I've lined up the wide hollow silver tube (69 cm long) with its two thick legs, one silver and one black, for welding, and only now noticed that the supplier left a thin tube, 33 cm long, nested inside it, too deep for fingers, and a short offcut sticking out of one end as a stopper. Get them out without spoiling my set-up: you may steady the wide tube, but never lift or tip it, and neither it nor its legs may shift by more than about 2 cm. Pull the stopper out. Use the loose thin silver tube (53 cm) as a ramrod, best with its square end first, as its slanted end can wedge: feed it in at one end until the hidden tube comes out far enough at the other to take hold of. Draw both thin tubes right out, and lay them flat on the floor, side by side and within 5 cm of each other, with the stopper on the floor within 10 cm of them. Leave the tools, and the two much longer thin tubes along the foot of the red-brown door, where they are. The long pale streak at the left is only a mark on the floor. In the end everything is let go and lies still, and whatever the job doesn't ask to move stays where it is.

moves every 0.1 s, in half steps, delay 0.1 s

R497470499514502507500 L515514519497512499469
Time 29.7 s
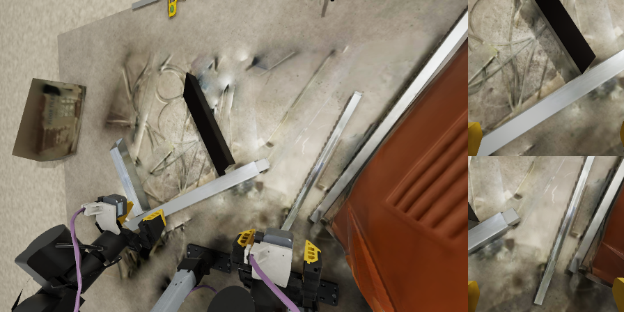C611 R490597209501586550600502494093 L406598215504587548599501490093

R497442499525502513500 L530526539495522498469
R498408496539504518500 L561542563489542500484
R501378493550504519500 L586552575487558501500
R501362493557504520500 L606554575488566503500
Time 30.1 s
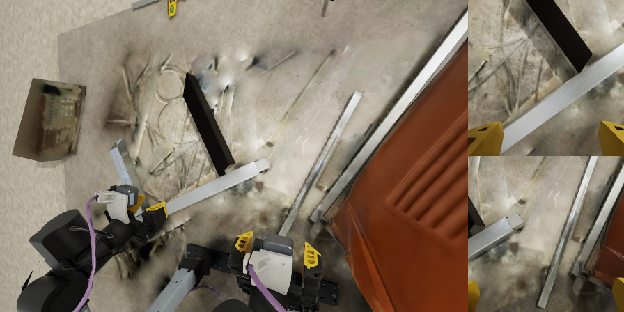C611 R490592209499583556600506493093 L410604220508590542598501479063

R501362493558504518500 L615548571492570501500
R505366496558504513500 L621542560493570503500
R506364499559502509500 L625546549489570505500
R504372500555500506500 L627550535487568510500
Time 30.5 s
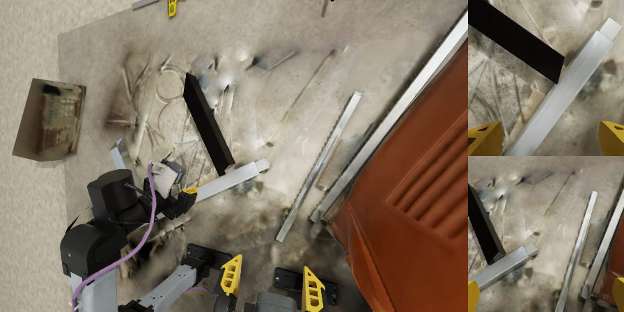C611 R491575207494566575599514495093 L427616230516595527585500448063

R504376498552500503500 L626554523484568514500
R503398497542500501500 L623560515485564515500
R505416498535500500500 L619564512486560517500
R507438497527502497500 L607580514488550518500
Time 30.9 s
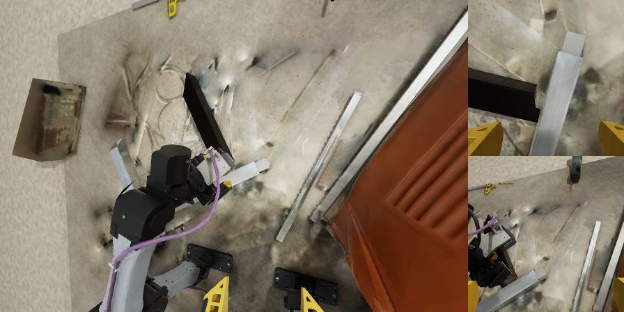C611 R490563207492551586598519498093 L450626237519597515562500422063

R509452496523502497500 L597592516489544520500
R507464497516502497500 L565598513489526520500
R504476500512502497500 L541598514491514519500
R504478500510502498500 L519574513496506515500
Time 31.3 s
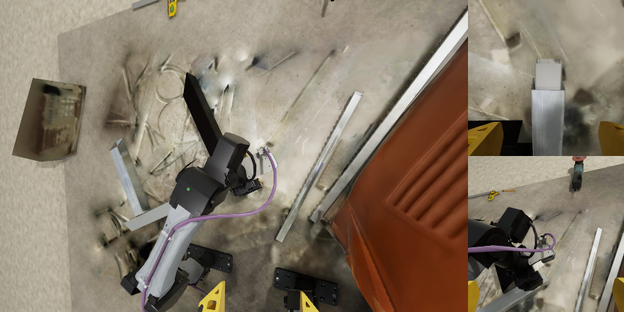C611 R490561208492548587598519499093 L466642238512599504545498411063

R504478500510502498500 L509554511499502512500
R504478500510502498500 L504532505499500507500
R504478500510502498500 L501522497496500506500
R504478500510502498500 L499516492494500505500
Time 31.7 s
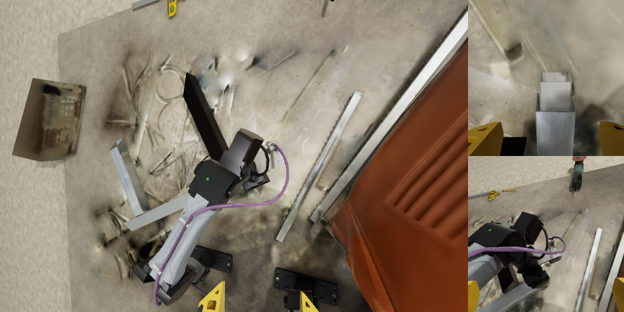C611 R490561208492548587598519499093 L468648241509599505543501410063

R504478500510502498500 L499512487494500505500
R504480500510502498500 L499512487494500505500
R505482498508502499500 L499512487494500505500
R505486496 L497512488494500505500
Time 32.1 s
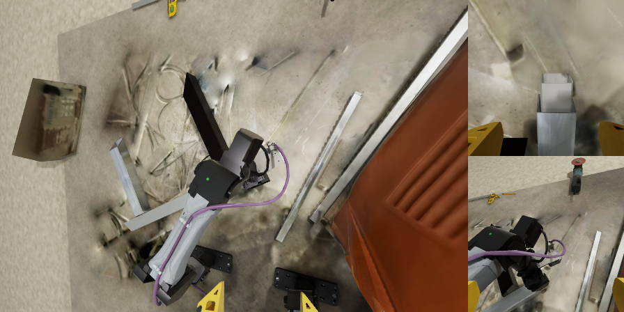C611 R491559208493546588598518499093 L468648241509599505543501410063

R503490497 L499512487494500505500
R502490495 L497512488494500505500
R502492495 L497512488494500505500
R502492495 L497512488494500505500
R502492495 L495512489494500505500
R502492495 L497512488494500505500
R502492495 L495512489494500505500
R502492495 L495512489494500505500
R502492495 L495510489494500505500
R502492495 L495510489493500503500
R502494495 L495510489493500503500
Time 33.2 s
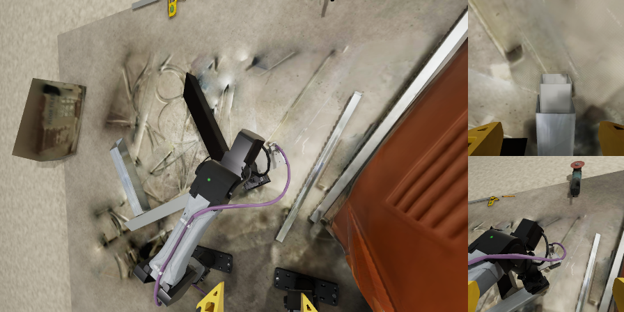C611 R491559209493545589598518499093 L468648241509599506543501410062

R502494495 L495510489493500503500
R501498497 L495510489494500505500
L495510489494500505500
L495510489493500503500
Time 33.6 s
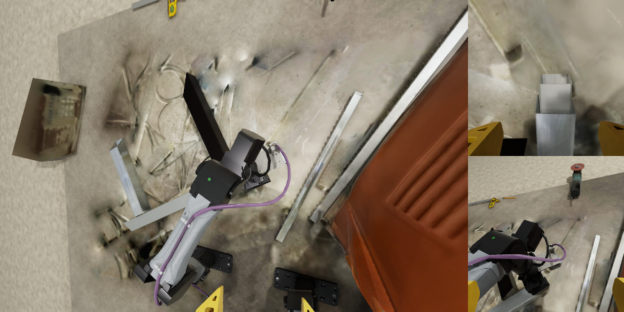C611 R491558208493544590598518499093 L468648241509599505543501410062

L496506491495500502500
L496504491495500502500
L496504491495500502500
L496504491495500502500
L494504492495500504500
L494504492495500504500
L495504494
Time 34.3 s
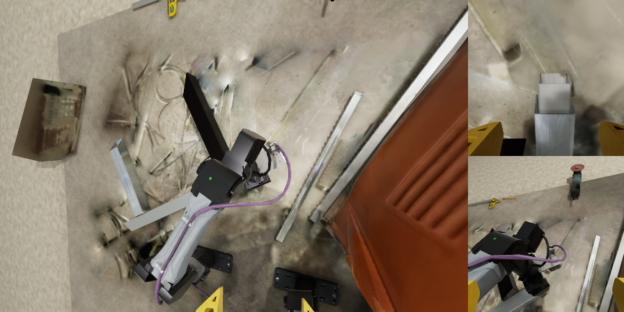C611 R491557208493544590598518499093 L468649241508600504543500410062

L497502493
L498502495
L498500495
L498500496
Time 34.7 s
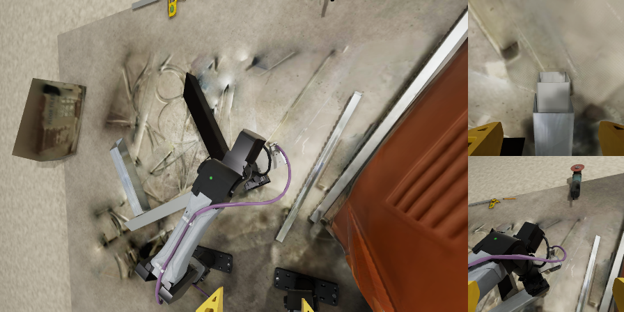C611 R491557208493544590598518499093 L468649240508600503543500410062

L498500496
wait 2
L502514499500498500500
L506526499
L506558499
L508582503
L508590508
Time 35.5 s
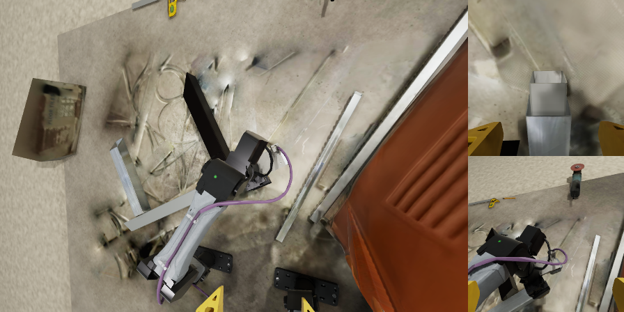C611 R491558208493544590598518499093 L467654238506600500543498410062

L512584517506500495500
L512566521508500494500
L512552521510500493500
L510534517508500494500
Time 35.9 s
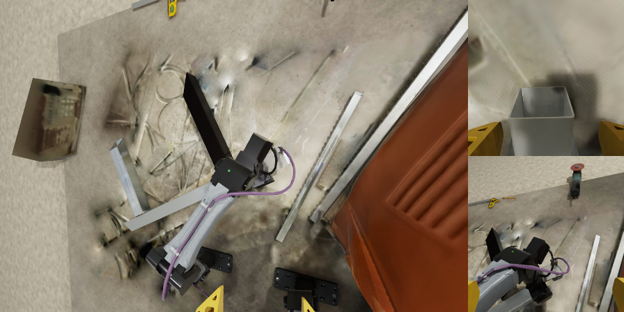C611 R491558208493544590598518499093 L467667238505600499543497410062

L508524514507500497500
L508516512507500497500
L504512509505500498500
L503510507
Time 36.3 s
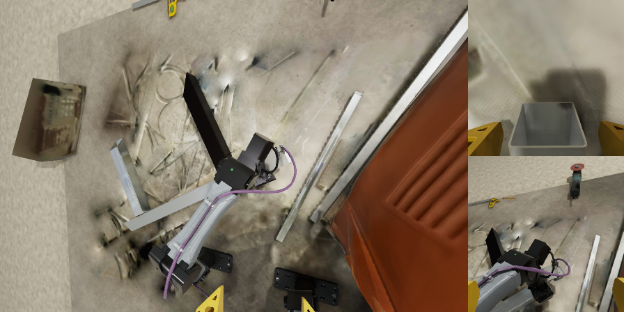C611 R491558208493544590598518499093 L468670239506600501543498410062

L503506507
L502506505
L502506505
L502506505
L502506505
L502506505
L502506504
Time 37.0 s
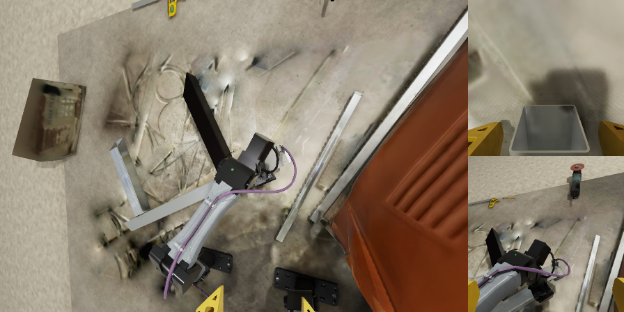C611 R491558208493544590598518499093 L468670239506600502543499410062

L501504502
hold
hold
hold
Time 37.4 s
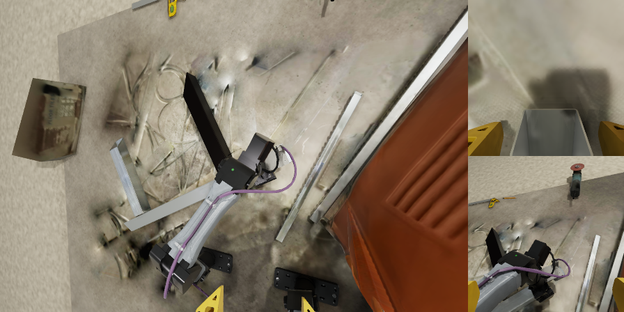C611 R491558208493544590598518499093 L468671239507600502543499410062

hold
L500500500500500500495
L500500500500500500495
L500498500500500500495
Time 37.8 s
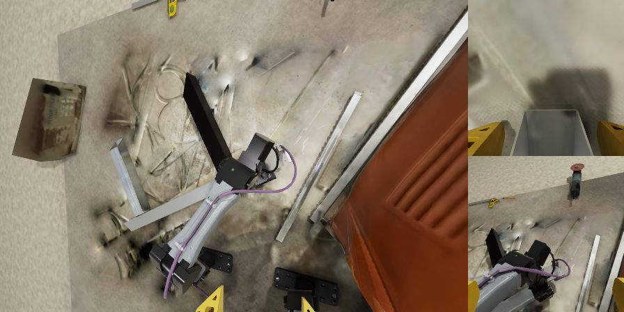C611 R491558208493544590598518499093 L468671239507600503543499410059

L500500500500500500495
L500498500500500500495
L500498500499500498495
L500498500499500498495
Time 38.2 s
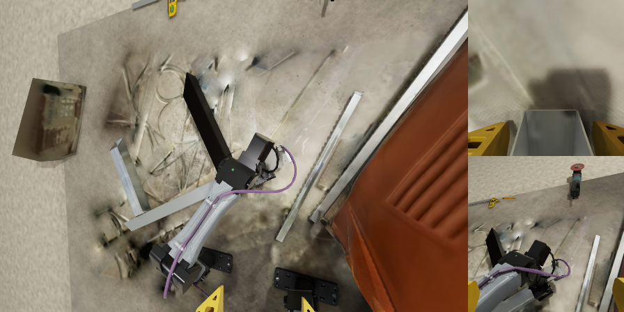C611 R491558208493544590598518499093 L468671239507600503543499410052

L500500500500500500495
L500498500500500500495
L500498500500500500495
L500498500500500500495
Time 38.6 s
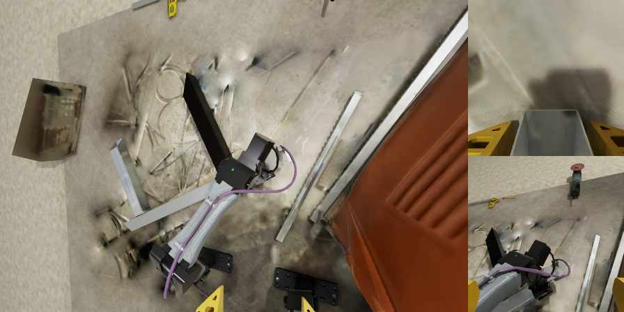C611 R491558208493544590598518499093 L468671239507600503543499410045

L500498500500500500495
L500500500499500498495
L500498500499500498495
L500498500500500500495
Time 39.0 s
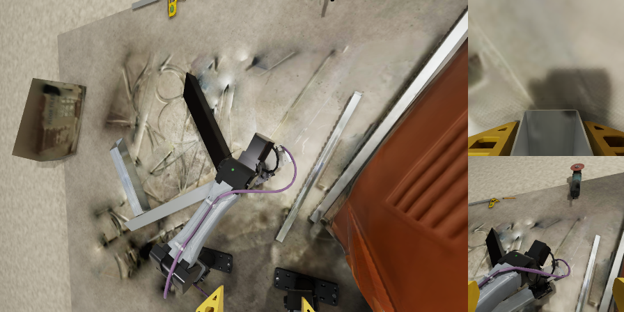C611 R491558208493544590598518499093 L468671239507600503543499410038

L500500500500500500495
L500498500500500500495
L500498500500500500495
L500498500500500500509
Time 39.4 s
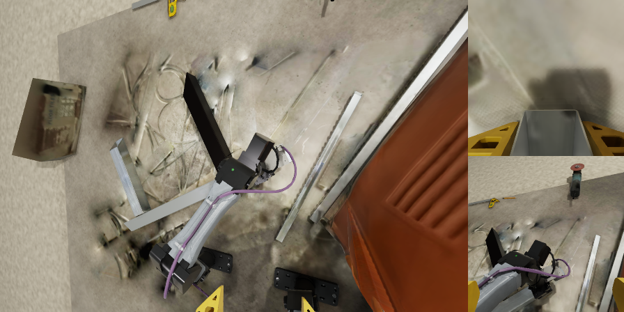C611 R491558208493544590598518499093 L468671239507600503543499410037

hold
L516490506500500496500
L533480514502500490500
L547480521503500492500
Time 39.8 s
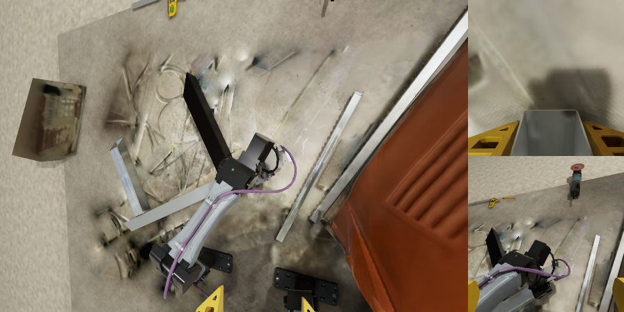C611 R491558208493544590598518499093 L468671240507600503543499410037

L556480528504500494500
L558482527
L551484521
L546484519
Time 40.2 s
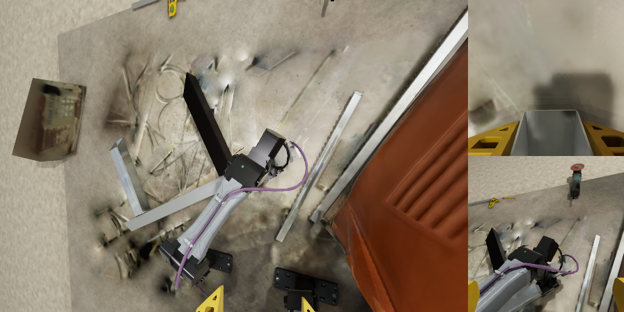C611 R491558208493544590598518499093 L476671244509599505542501409037

L546486519
L540486517
L535484511
L522484501
